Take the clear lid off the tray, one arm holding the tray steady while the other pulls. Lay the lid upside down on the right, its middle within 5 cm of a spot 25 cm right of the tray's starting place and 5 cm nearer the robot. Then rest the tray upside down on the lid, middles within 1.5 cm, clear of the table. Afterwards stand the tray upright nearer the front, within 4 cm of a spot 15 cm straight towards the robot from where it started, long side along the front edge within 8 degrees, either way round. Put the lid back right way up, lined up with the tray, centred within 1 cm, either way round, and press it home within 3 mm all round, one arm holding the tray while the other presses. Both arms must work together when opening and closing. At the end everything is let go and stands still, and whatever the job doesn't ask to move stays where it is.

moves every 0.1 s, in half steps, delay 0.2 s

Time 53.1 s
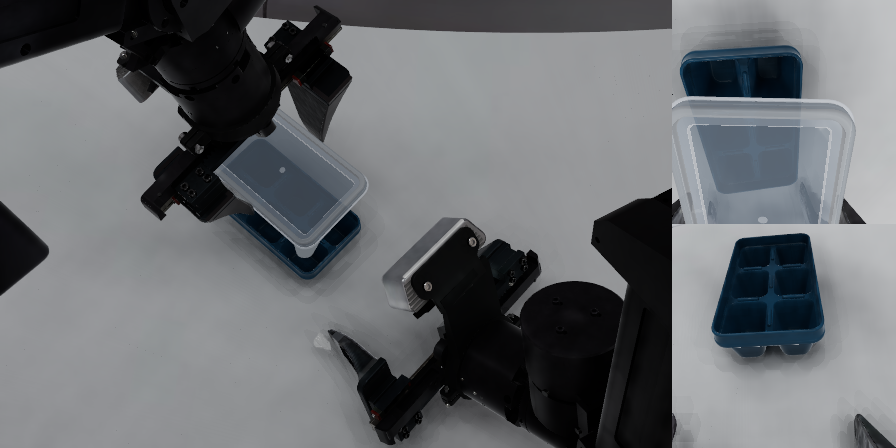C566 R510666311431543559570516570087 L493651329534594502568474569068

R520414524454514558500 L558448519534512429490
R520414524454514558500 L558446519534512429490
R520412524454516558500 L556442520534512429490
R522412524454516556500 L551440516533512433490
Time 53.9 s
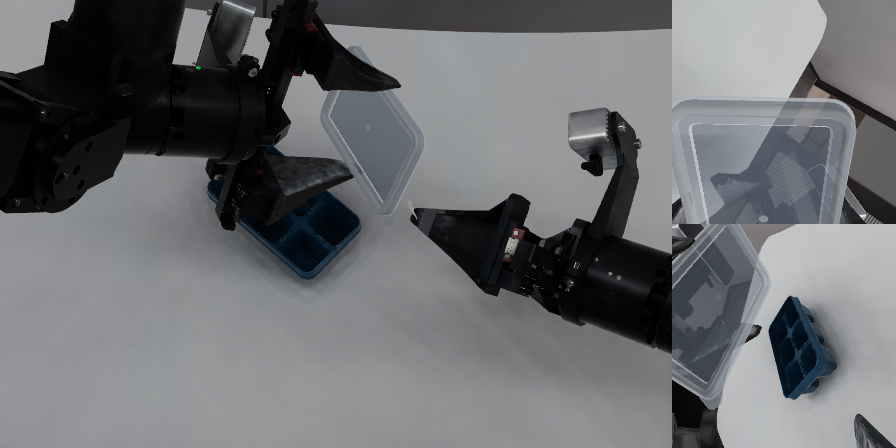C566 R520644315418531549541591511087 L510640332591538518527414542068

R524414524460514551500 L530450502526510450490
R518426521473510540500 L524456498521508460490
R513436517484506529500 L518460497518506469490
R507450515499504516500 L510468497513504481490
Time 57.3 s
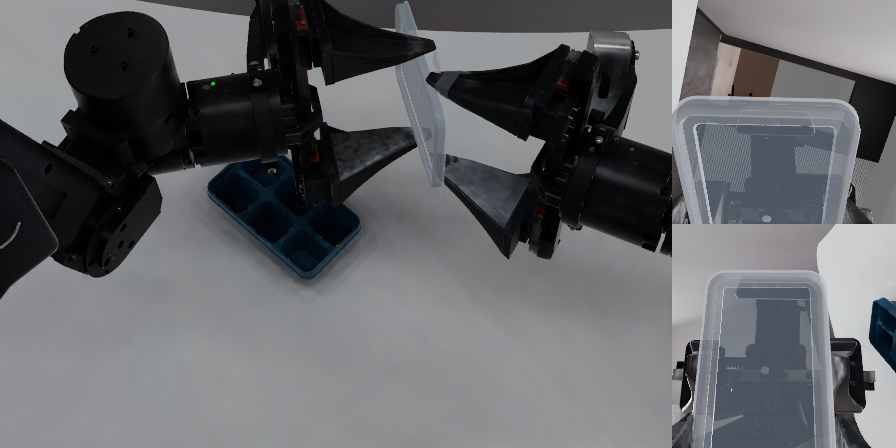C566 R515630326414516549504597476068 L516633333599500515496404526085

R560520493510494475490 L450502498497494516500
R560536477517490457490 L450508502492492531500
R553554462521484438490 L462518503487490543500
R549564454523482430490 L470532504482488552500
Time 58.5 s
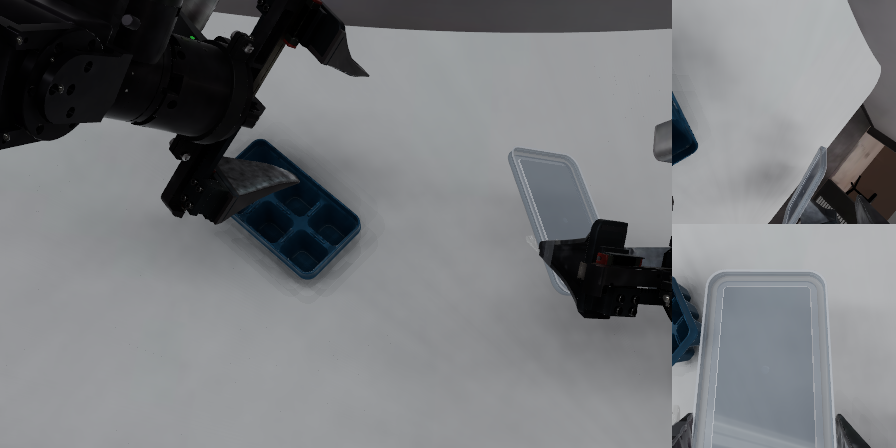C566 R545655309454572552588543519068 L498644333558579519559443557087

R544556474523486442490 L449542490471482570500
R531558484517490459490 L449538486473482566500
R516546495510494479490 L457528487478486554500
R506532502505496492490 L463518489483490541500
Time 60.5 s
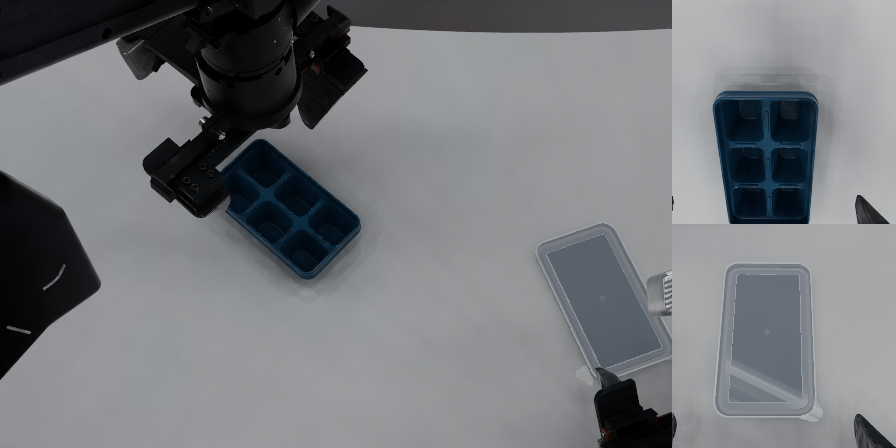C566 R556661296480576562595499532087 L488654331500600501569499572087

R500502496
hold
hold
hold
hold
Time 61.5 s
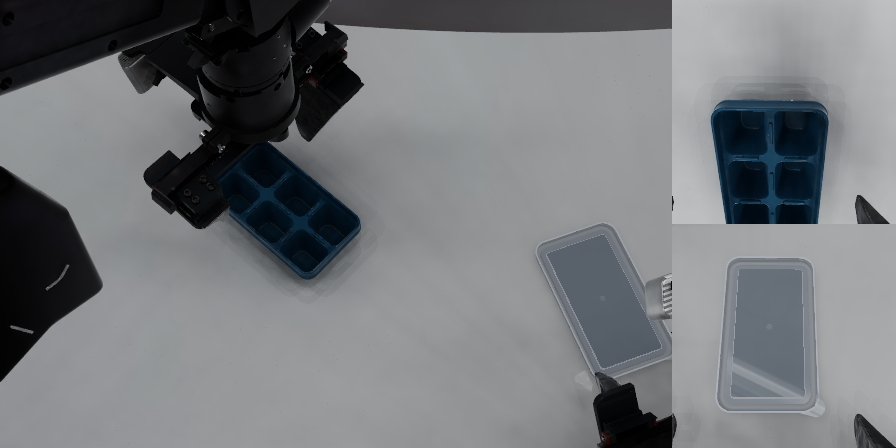C566 R556661296480577561595499532087 L487660330500600500569500572087

L502532504
L502516502
L502508500
L502502500500500500464
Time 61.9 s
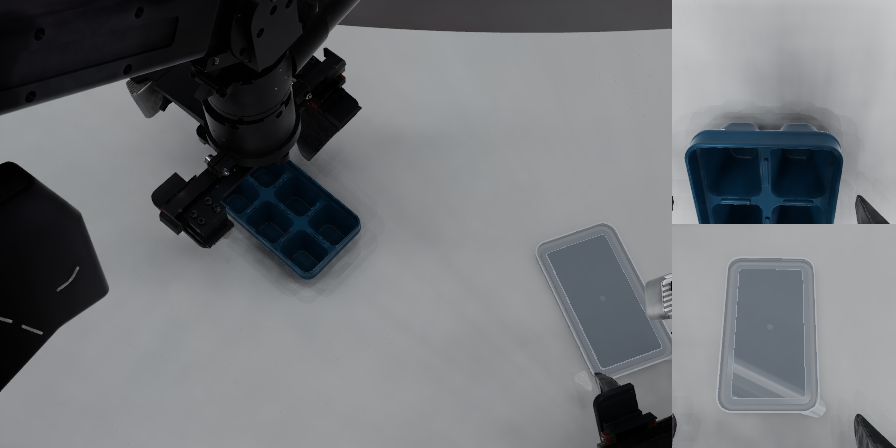C566 R556661296480577561595499532087 L487666331500600500569500573087

L502502500500500500464
L502502500500500500477
L500500500500500500487
L500500498500500500487
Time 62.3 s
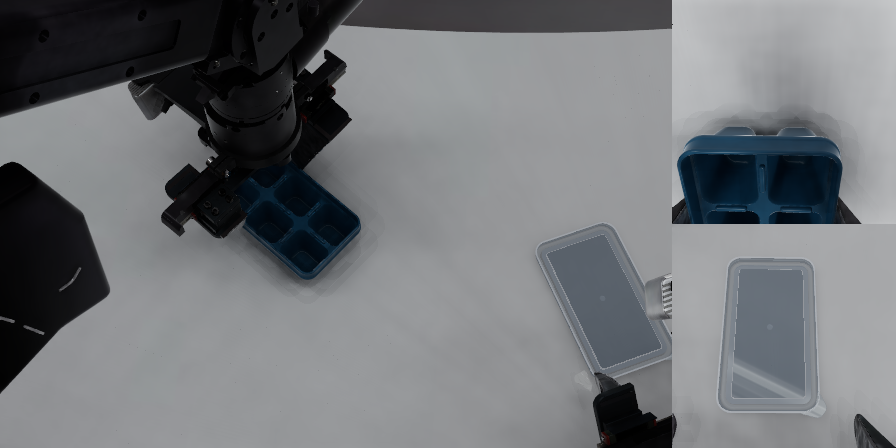C566 R556661296480577561595499532087 L487666331500600500569500573064

L500500498500500500487
R491492509495502512500 L502476498500500498490
R483486515492504523500 L502452498
R470474526483508541500 L518432503510506471490
R461466533476512556500 L537422509522512446490
R451458538471514566500 L554432518528516428490
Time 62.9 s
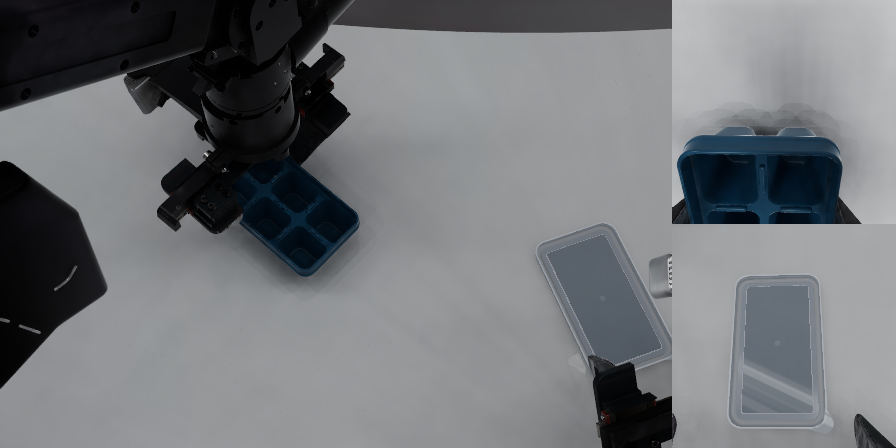C566 R553658300471576559594513530087 L487661330504600501569496572064

R447458536469514571500 L560440523532518421490
R447456538468516573500 L564444523534520417490
R447454540468516573500 L566438523535522415490
R445450542468516573500 L564432523537522415490
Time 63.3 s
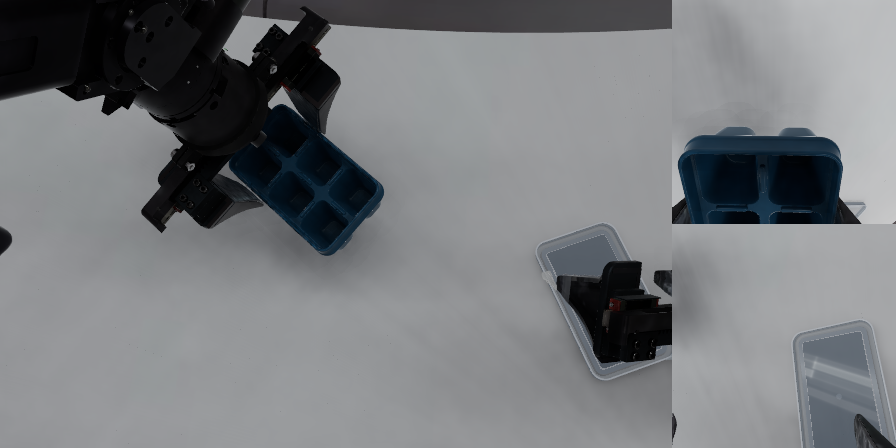C566 R544649309445567550582555516087 L495652331548587514563455563064

R446446546470516573500 L562426519537520415490
R448444548472516572500 L560424517536520417490
R450442550474514574500 L555428514534520421490
R453444546475514568500 L545434508531518429490
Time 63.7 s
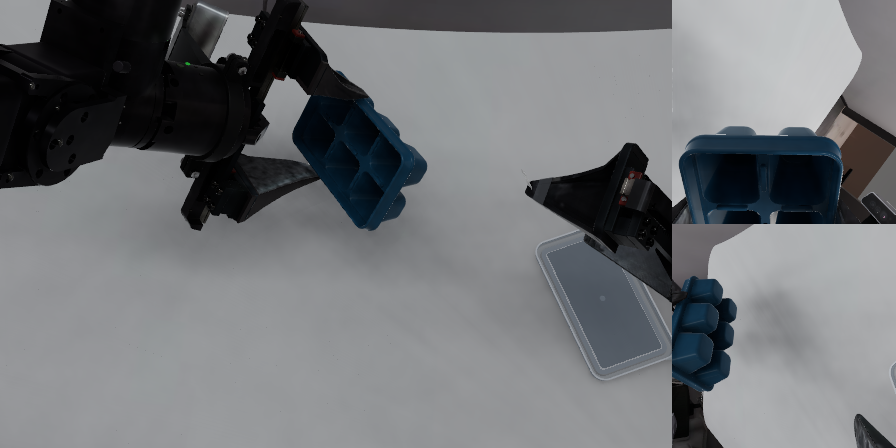C566 R535641318425546547549587493087 L505644334584549521536419546064

R457446544479512562500 L539434505529516434490
R468456533484510547500 L528442504526514448490
R478466524489506535500 L520450500521512460490
R489478513493504519500 L512462497514508477490
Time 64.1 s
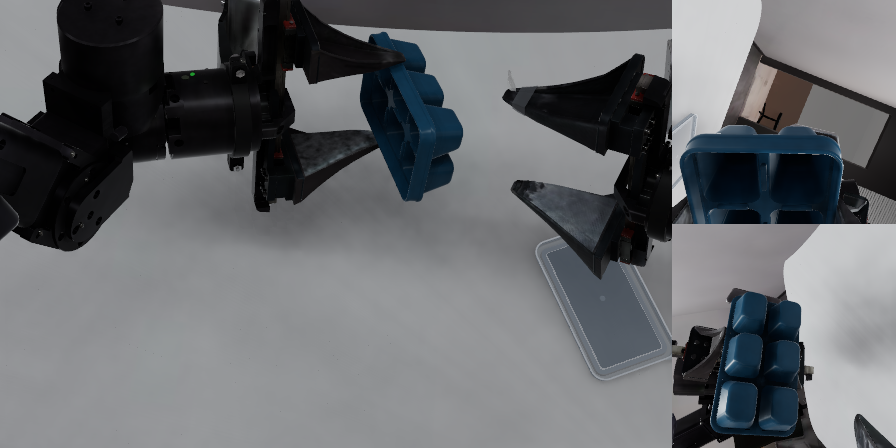C566 R527633325416522549512597477087 L512638336598511519505405532064

R494488504499502508500 L506474494509504487490
R498494502 L502482496507504493490
L502486496508504495490
L500488496506502498490
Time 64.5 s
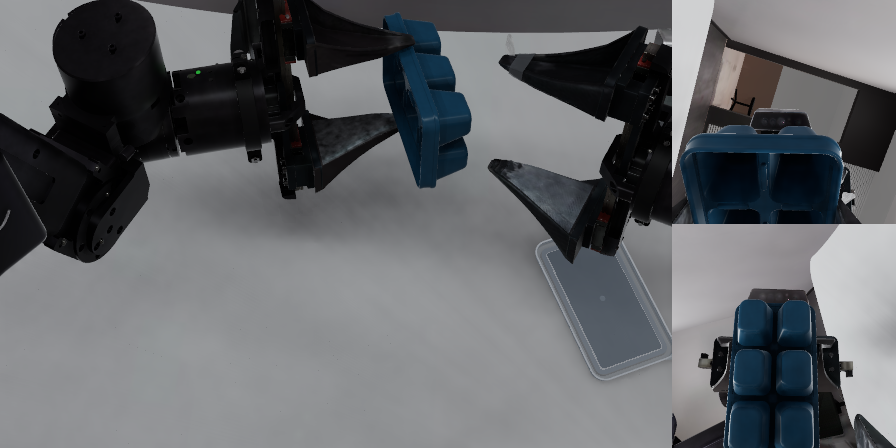C566 R526630327415517550504596474087 L513634336599502517497404528064

L500488498506502498490
L500490498506502498490
L500490498
L500492500
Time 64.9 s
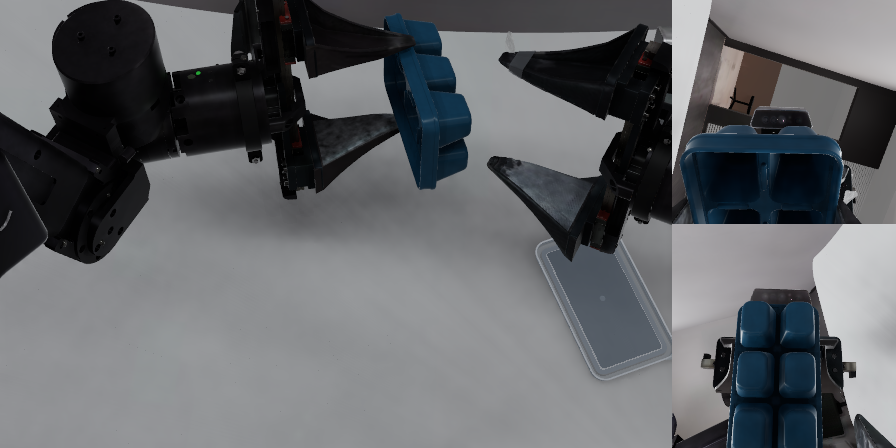C566 R526630327415516550503597475087 L513634336599501516496404527064

L500496502
hold
hold
hold
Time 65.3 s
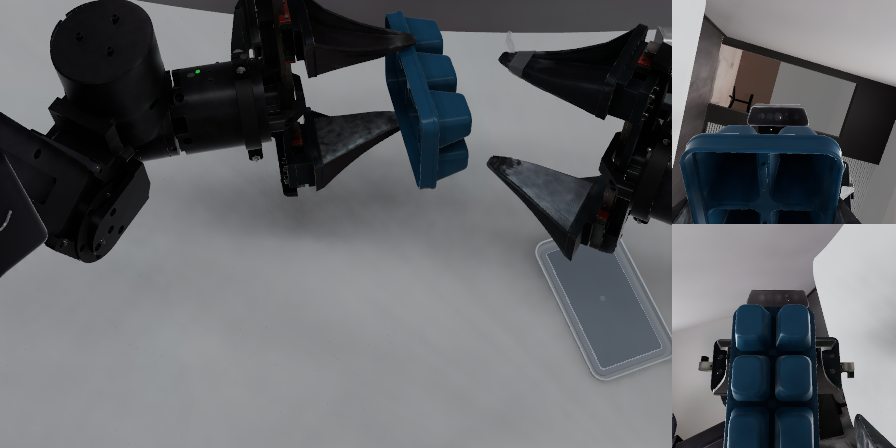C566 R526630327415516550504597475087 L513633336599500516496403526064

hold
R483504509500500498489
R463506519500498498489
R456506524500498500493
R460508525
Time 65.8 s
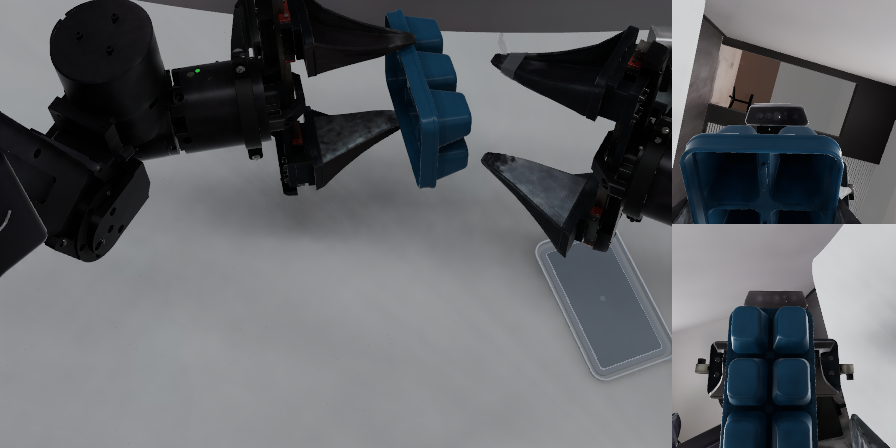C566 R522631329415517550504597475077 L513633336599500516496403526064

R468504523
R475500518
R487498511
R496498506
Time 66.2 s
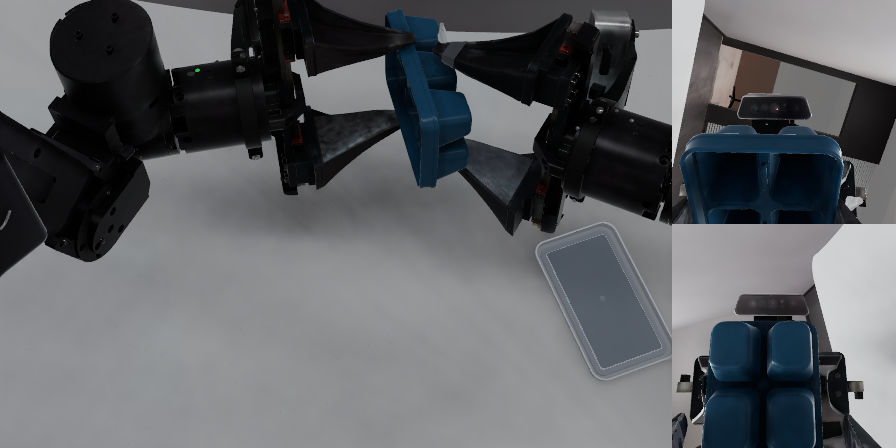C566 R516632332415517549504597474076 L513633336599500516496403526064

R500498504502500500465
R500498504502500500465
R500496504502500500479
R502498502502500500487
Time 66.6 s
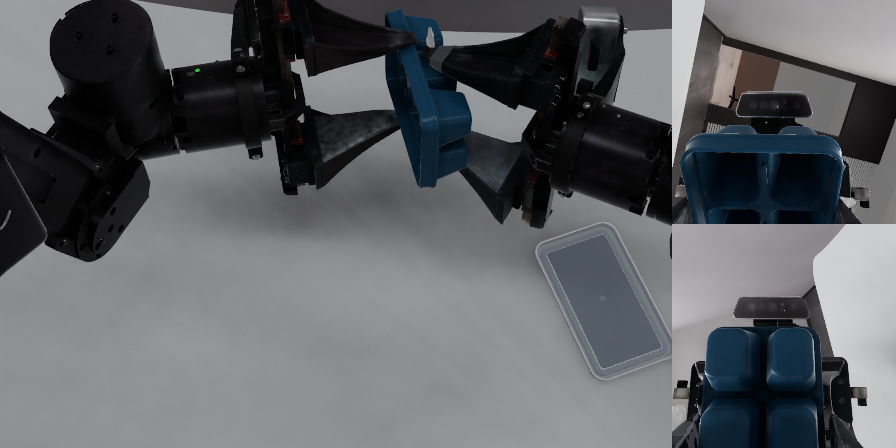C566 R515632333415517549504597474055 L513633336599500516496403526064

R502498502502500500487
R500498502500500500487
L500500498500500500524
L498500498498500500524
R526502502502500496490 L490500497498500500517
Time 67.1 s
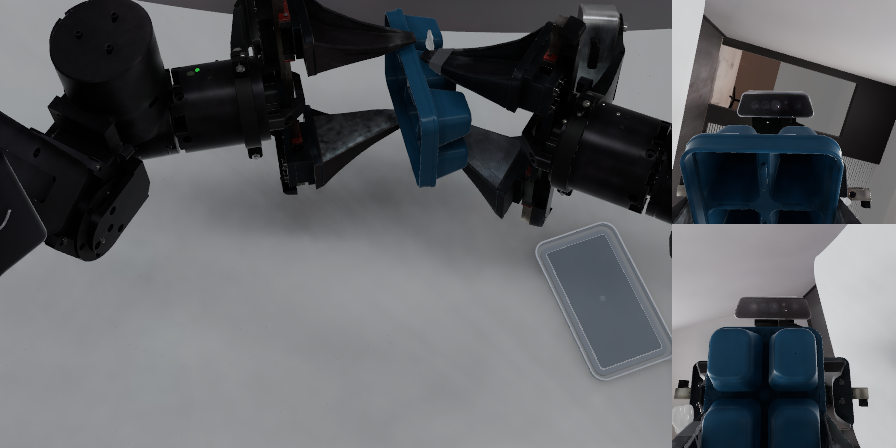C566 R515632333415517549504597475055 L513633336599500516496403525071

R548504504504498494490 L482504495
R557514489514490475490 L469504494
R552520472525482458490 L461502495
R545532456531474441490 L459502495
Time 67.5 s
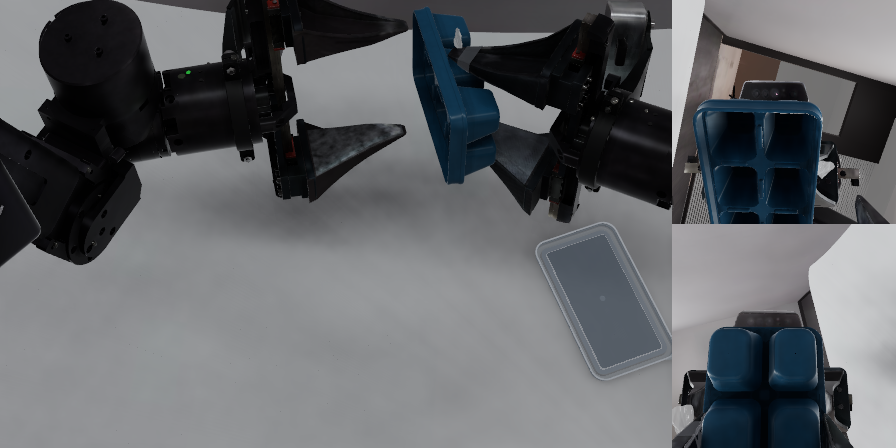C566 R523634334416521550511597477055 L510633335599500516496403526087

R542542451533472435490 L461502493
R542546447535472431490 L467502493
R544548446536472427490 L473502494
R546548446538470427490 L486502497
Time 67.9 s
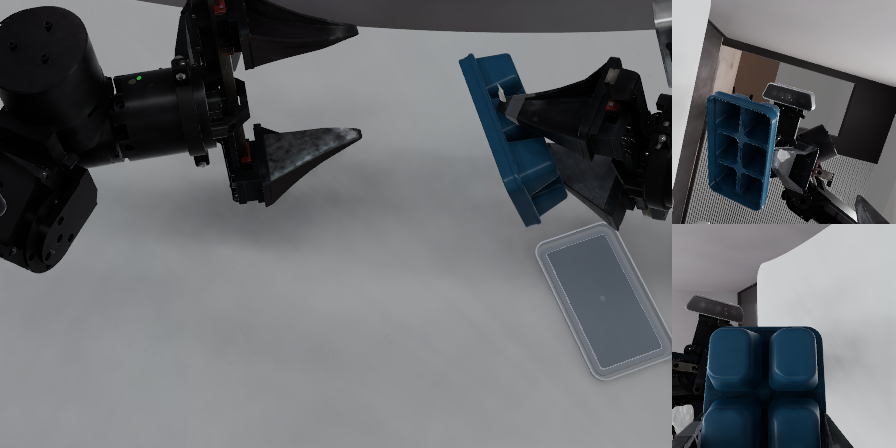C566 R532640327422544544549587501055 L503633335599500516495403526087

R548548448538470427490 L496502496
R550546450536470427490
R550542452538472427490 L500504498
R549542454536472429490 L500504498
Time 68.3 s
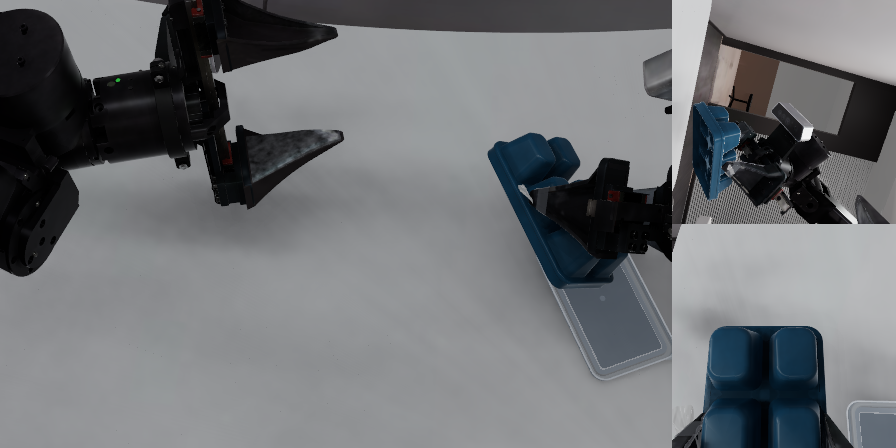C566 R541648317440566545580552530055 L501633334599499516495403525087

R547540456536472429490
R534548473528478448490
R523556486519486466490
R510550497511492485490
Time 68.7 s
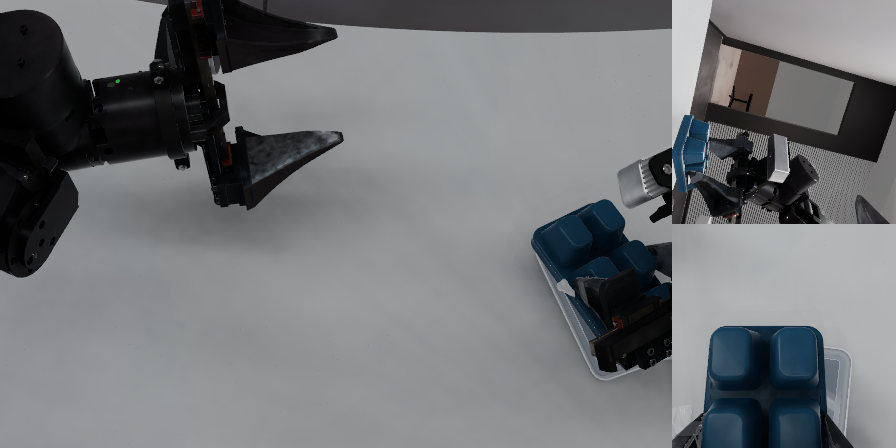C566 R550657309463577552586508550055 L501633334599499516495403526087

R502536502506496496490
R498516504
R498504500
R496500496
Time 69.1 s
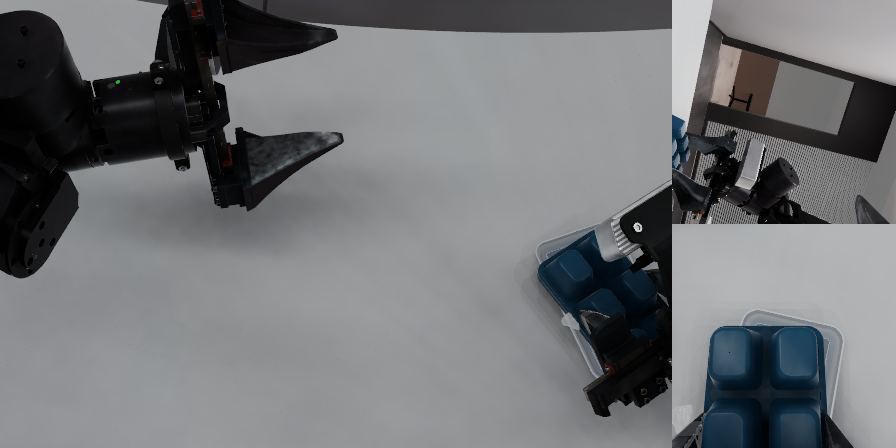C566 R551665308466577554585500553055 L501633334599500516495403526087

R496502494
R498502496500500500522
R500500496500500500522
R505488486498500500515
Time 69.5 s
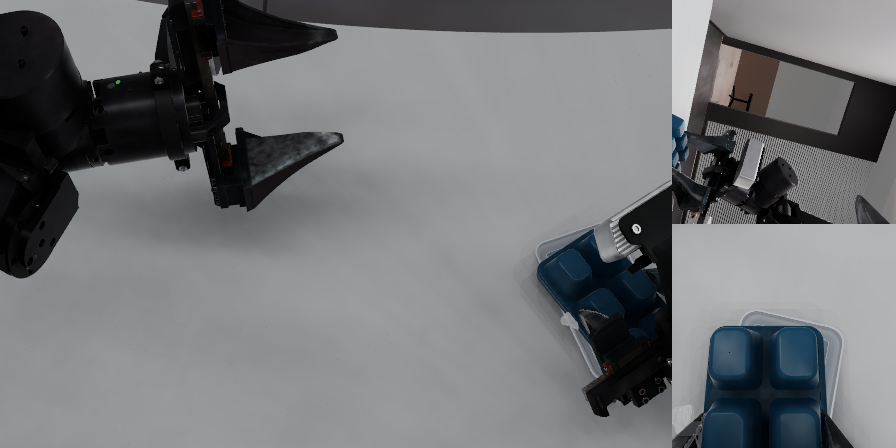C566 R551665308466577555585499553061 L501633334599500516495403526087

R510474477
R514470473
R514472469
R506486475
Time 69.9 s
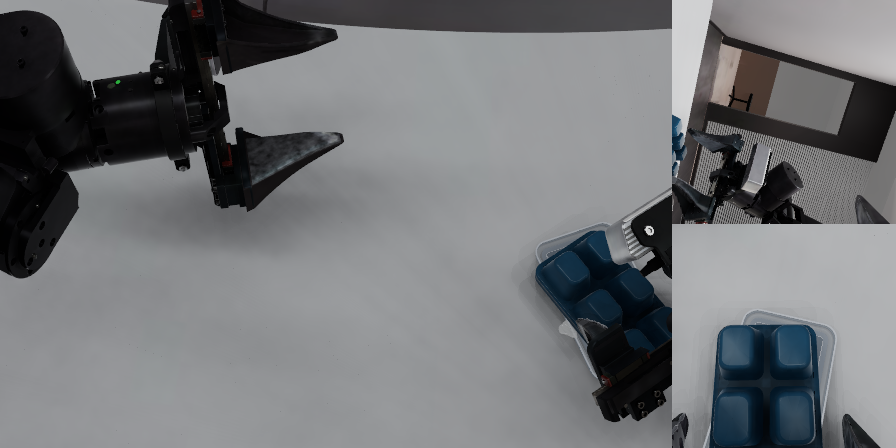C566 R553660306467576556585498553075 L501633334599500516495403526087

R499500484
R497504492
R498502496
R498502496
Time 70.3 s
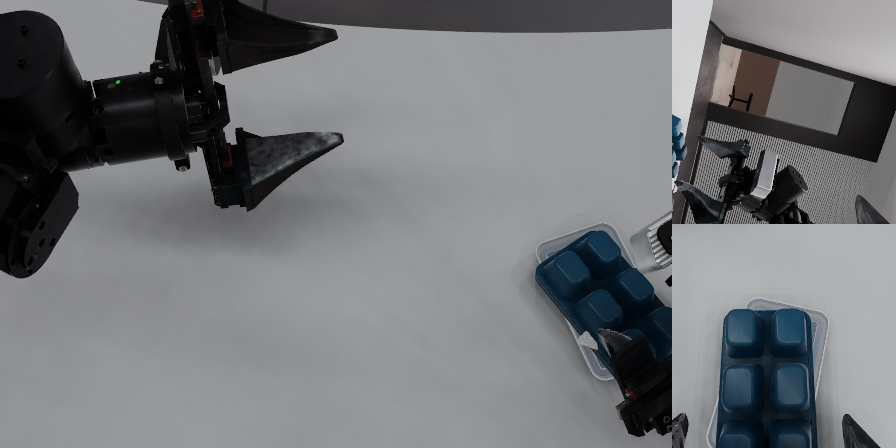C566 R554658304467577555585499553075 L501633334599500516495404526087

R496502496
R498502496
hold
hold
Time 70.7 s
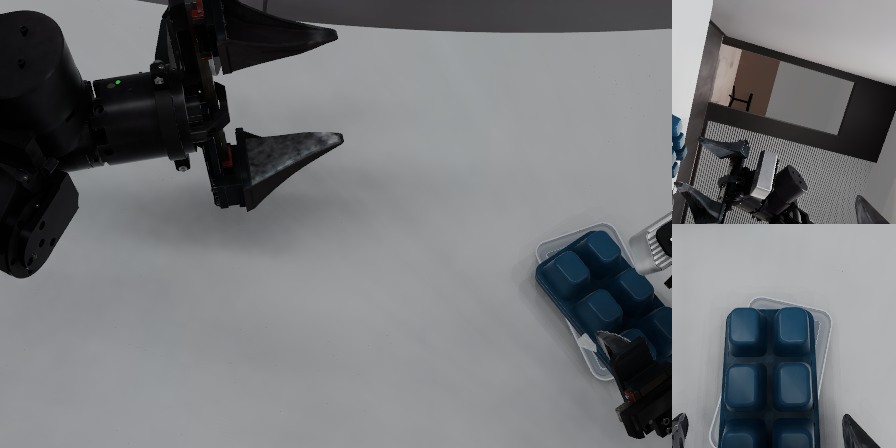C566 R554658304466577554585499553075 L501633334599500516495404526087

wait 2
R495512508
R489522519500498500500
R488522527
R490518529
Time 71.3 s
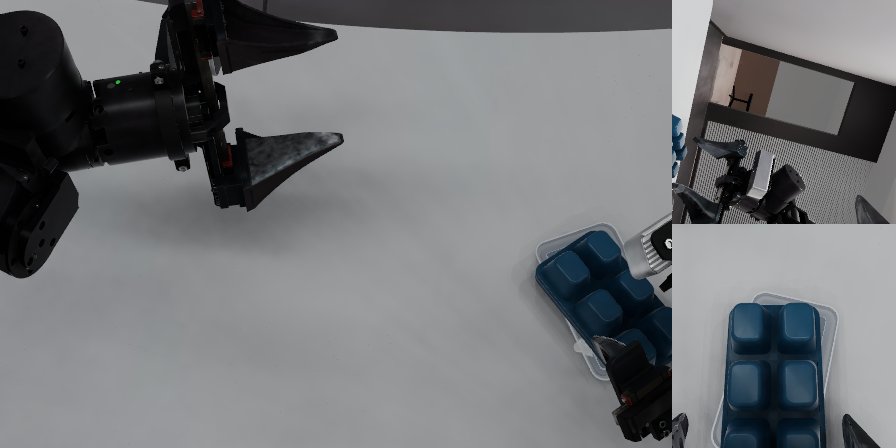C566 R553661304465578552584501555075 L501633334599500516495404526087

R492514525
R494512523
R499506516
R503500510
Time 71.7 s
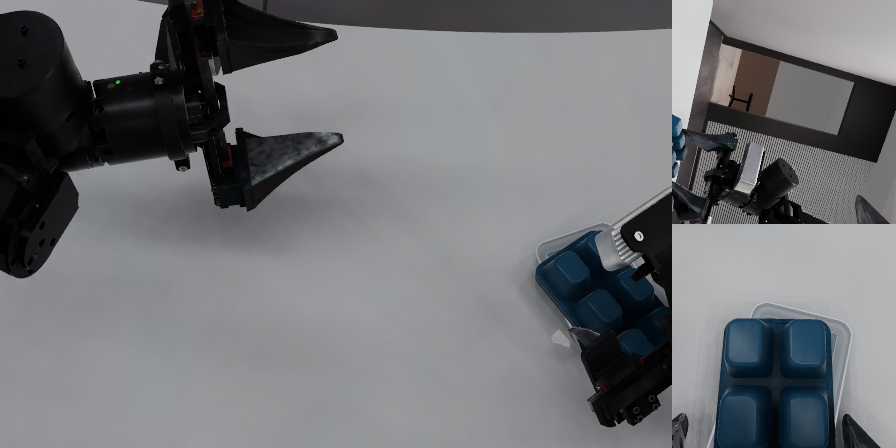C566 R551665307464577552583500556075 L501633334599500516495404526087

R503498508
R502498506
R502498506502502500465
R502498506502502500465
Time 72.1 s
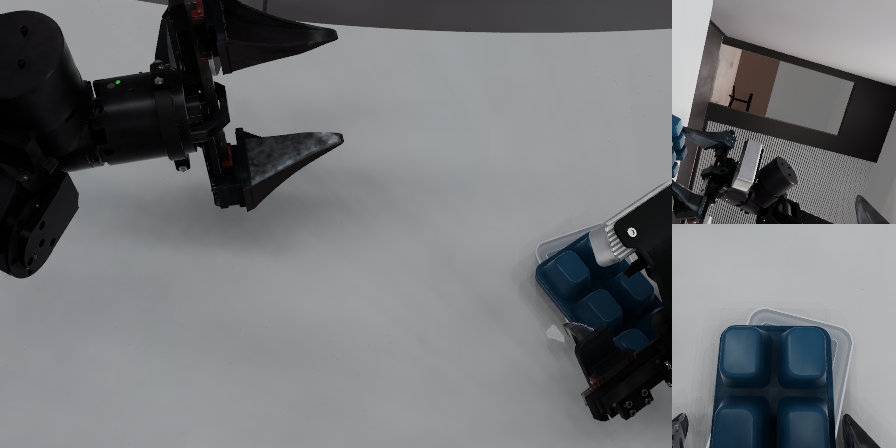C566 R551665308465577553583500555075 L501633334599500516495404526087

R502498504502502500479
R502498504502502500487
R500498502502500500488
R500500500500500500488
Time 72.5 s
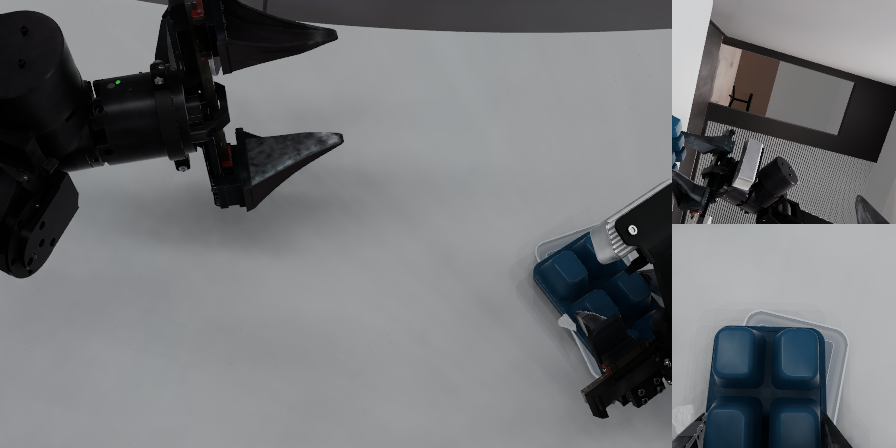C566 R551665309465577554584500555054 L501633334599500516495404526087

R500476500
R498454500498500502490
R477438514486508525490
R458440521472516546490
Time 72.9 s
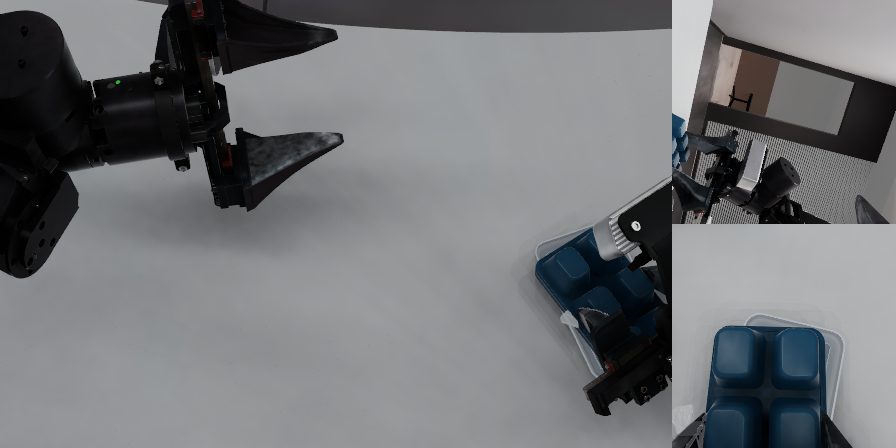C566 R551660309465576555584499554054 L501633334599500516495404526087

R442448527463522565490
R436456527460524571490
R434460529458526574490
R434458533458526574490
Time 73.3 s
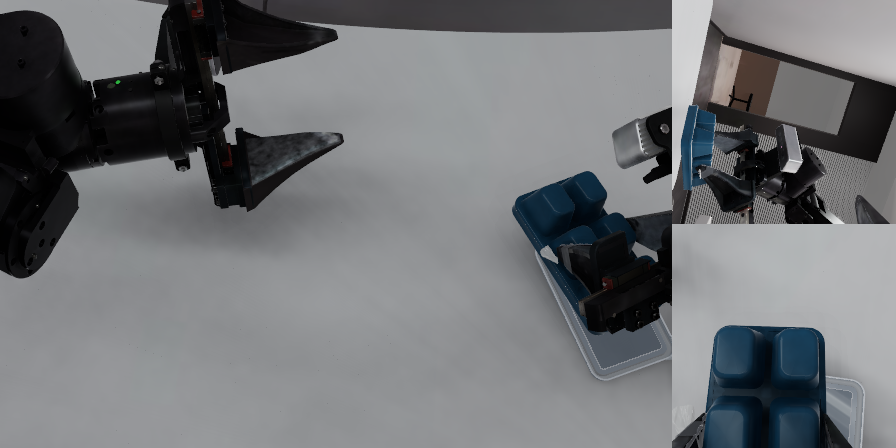C566 R542650316447570547584537540054 L501633334599500516495404526087

R433454535460524575490
R431450538462524575490
R433448539462524575490
R435446541464524575490
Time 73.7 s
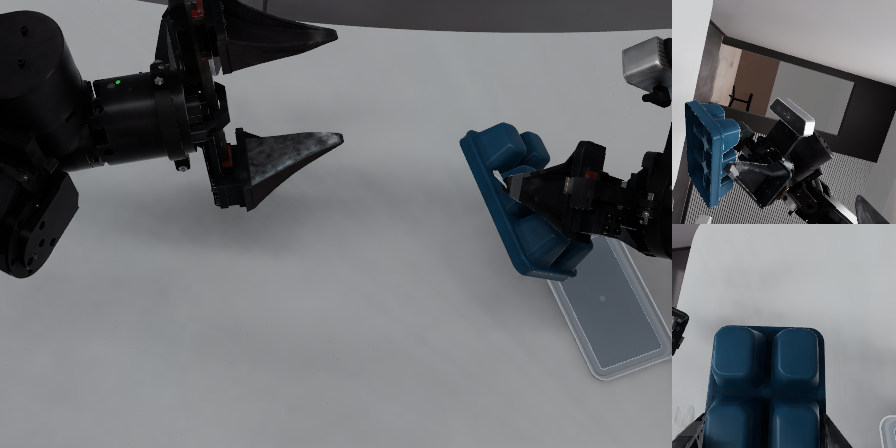C566 R531644323426553543562578511054 L501633334599500516495404526087

R439446541466524571490
R443446539467522567490
R456456530474516554490
R470464522481512542490
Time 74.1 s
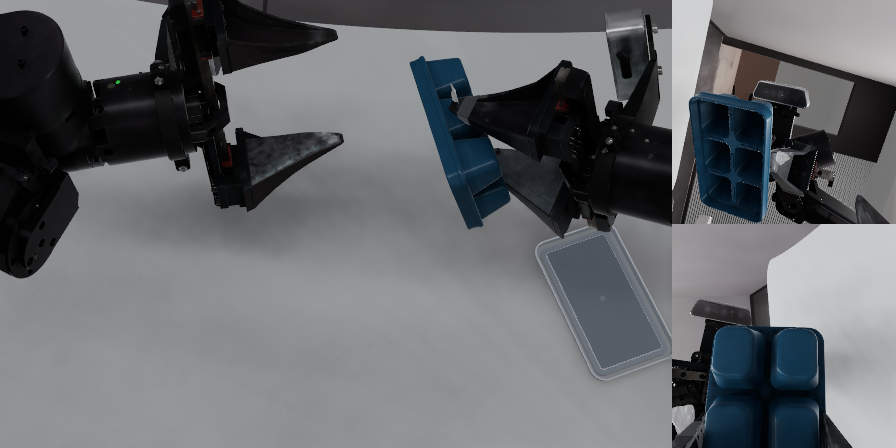C566 R519637330416528547522596483054 L501633334599500516495404526087

R485474513492508523490
R495484508499504508490
R498492504
R500494502
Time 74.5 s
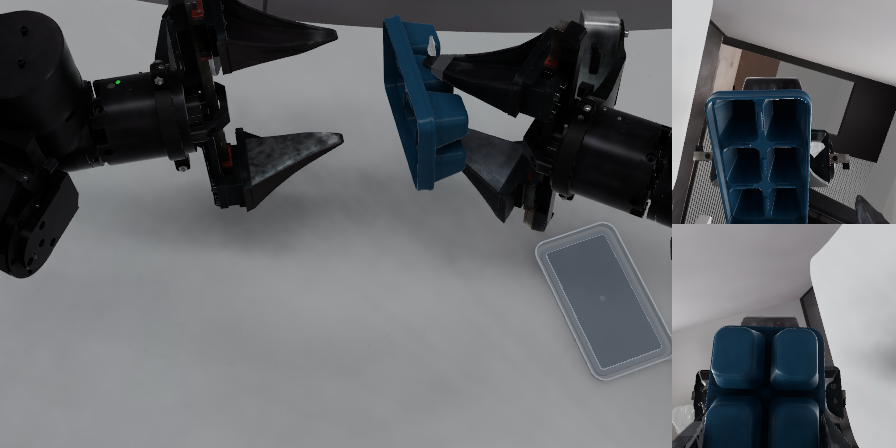C566 R515633333415517550504596473054 L501633334599500516495404526087

R500494502
R500494502
R498494502
R498496502
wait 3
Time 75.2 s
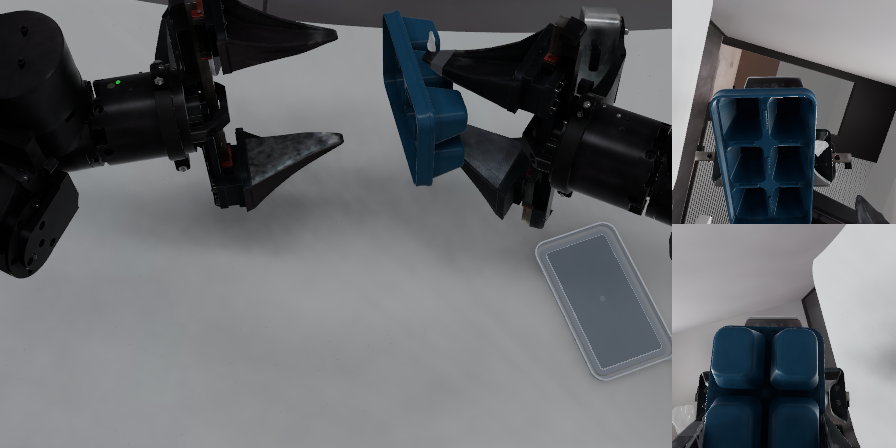C566 R515633333415517550504596474054 L501633334599500516495404526087

L518500505498502500500
L539502509496502500500
L551504510494502500500
L549504510
L539502509
L531500510
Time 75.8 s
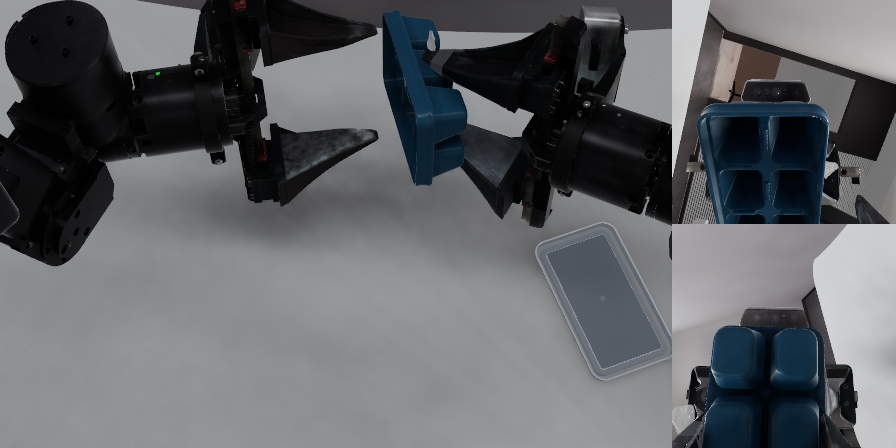C566 R515633333415517550504596474054 L509633335599500514496404528087

L515498507
L504500504
L500498504500500498464
L500498504500500498464
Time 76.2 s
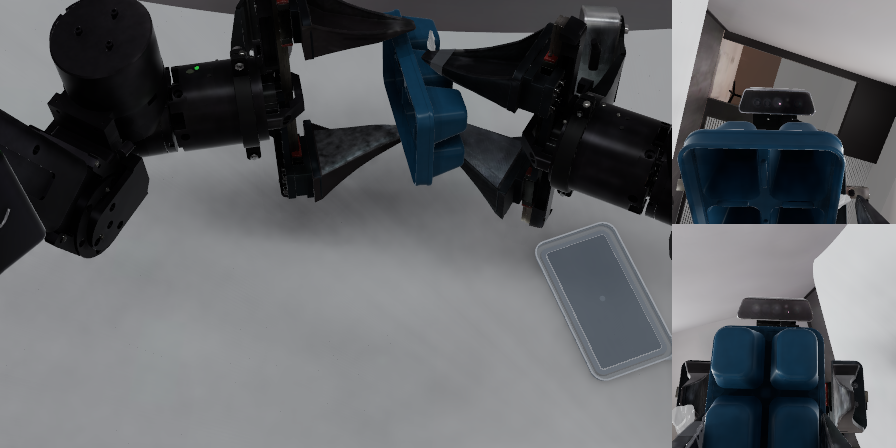C566 R515633333415517550504596474054 L513634336599500514496404529087

L500496502500500500477
L500498502500500500487
L500498502500500500487
L500498502500500500487
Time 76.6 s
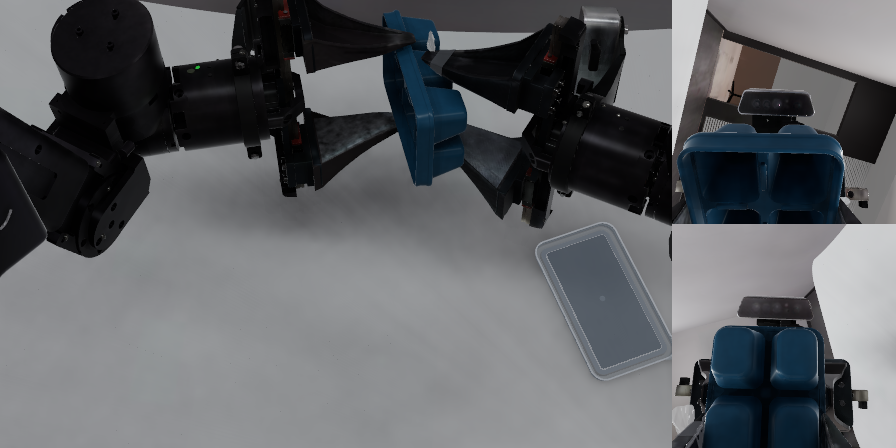C566 R515633333415517550504596474054 L513634336599500514496404529064

R502498500502500500535
R502498500502500500535
R517498489500500500524 L475500494498498502490
R534500479498500498505 L451500490498496504490
R549512466505496482500 L443512468484484523490
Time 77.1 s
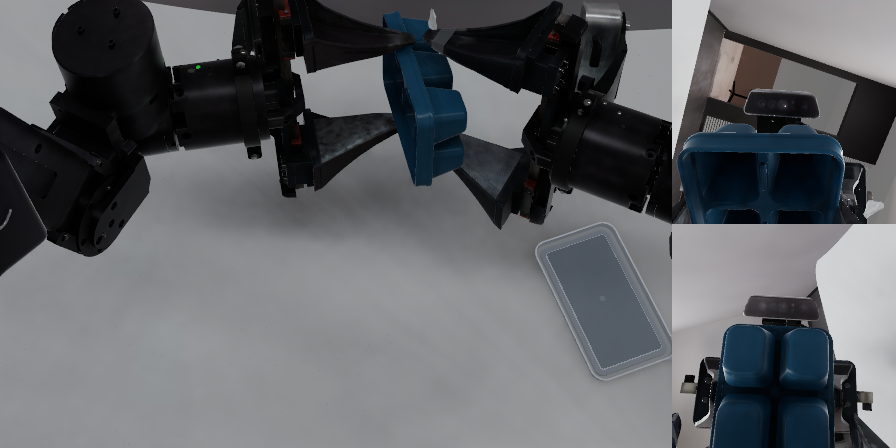C566 R516632333415516550504597475087 L512635336599502514497405531064

R554526454511492467500 L450526448471474540490
R552546446514488451500 L463540437460468553490
R548556446517484440500 L465552435455464560490
R548564444519484434500 L463558433453460562490
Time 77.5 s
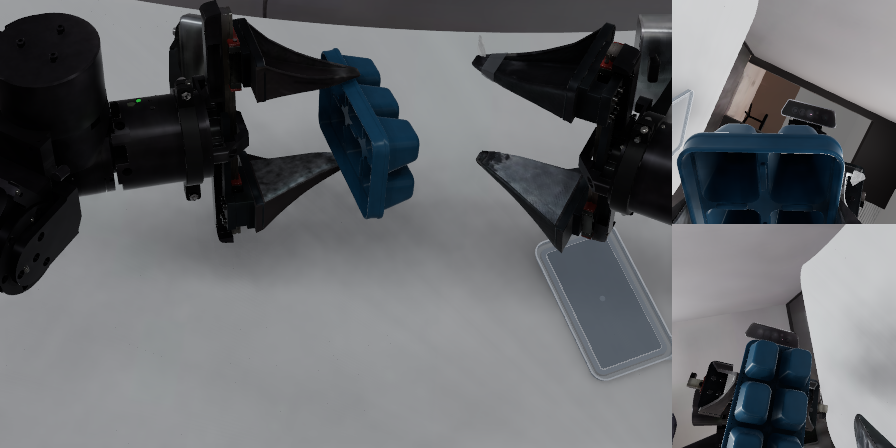C566 R526633326418527550521596483087 L502637327593526526511412547064

R550568442521484432500 L460560431451460562490
R552566442521484432500 L456560429449460562490
R554564444521484432500 L454556427449458562490
R556562443523486430500 L454554427449458562490
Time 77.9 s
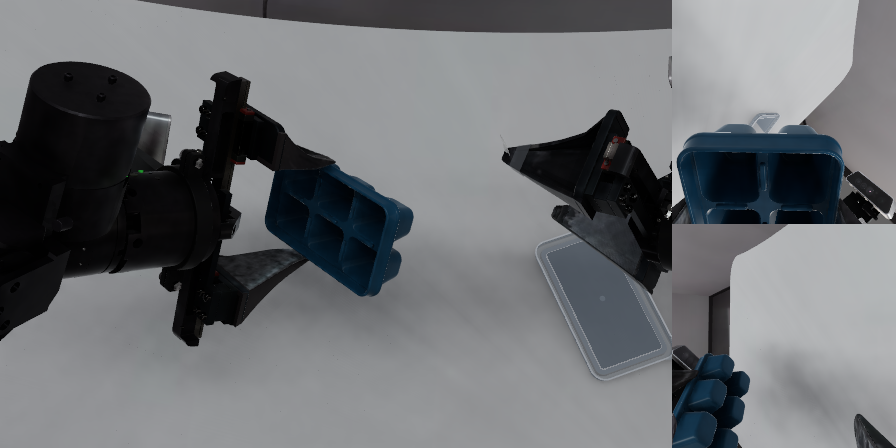C566 R535643317429552548560580501087 L496646314568567532526438574064

R556562443523486430500 L450552424449458564490
R556558445521486432500 L448552422449458564490
R554556446521484432500 L445554418449458564490
R550550452521486436500 L450558432458464553490
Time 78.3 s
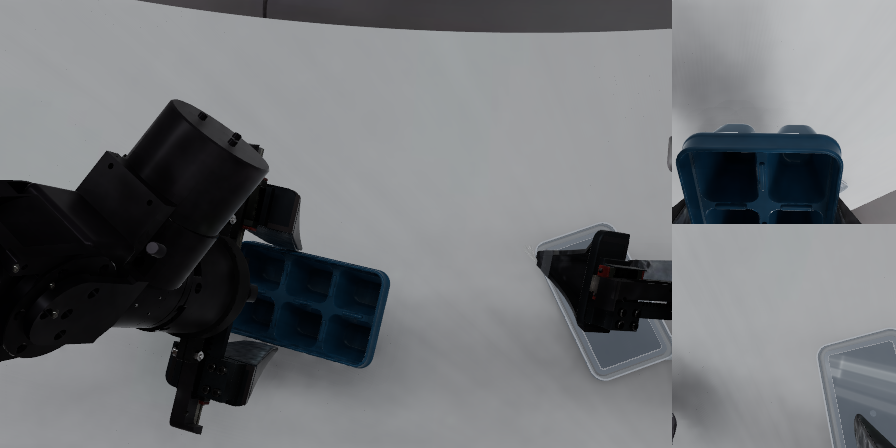C566 R545653306452570553587546518087 L490654301530594519522474594064

R549546456521486440500 L458560447467472543490
R540536469516490453500 L474552470482484526490
R530526478513492465500 L485540485493494513490
R517514489507496481500 L492522495
